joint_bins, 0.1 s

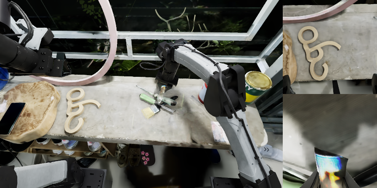R joints 30 149 137 -78 -10 45, 418 -27 39, -9 16 -98, -27 -96 -13, 24. L joints 12 77 98 -85 6 12, 271 339 317, 46 -2 -89, -2 -100 1, 98. Camera -17 33 629, 56 7 -83, 6 -100 -4

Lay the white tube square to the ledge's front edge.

128 130 145 112 128 121 0 128 128 128 128 128 128 255
